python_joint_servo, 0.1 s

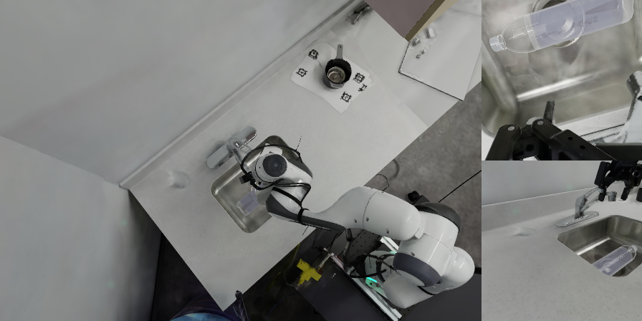R joints -11 15 24 -113 -10 136 39, 624 130 115, 14 2 -99, 34 94 7, 88. Camera 499 327 1437, 15 -14 -98, -69 -72 0
arm.servo_j([-0.193, 0.255, 0.420, -1.979, -0.172, 2.371, 0.677])
arm.gripper.move(0.088)

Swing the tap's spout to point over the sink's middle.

arm.servo_j([-0.270, 0.181, 0.441, -2.053, -0.124, 2.400, 0.359])
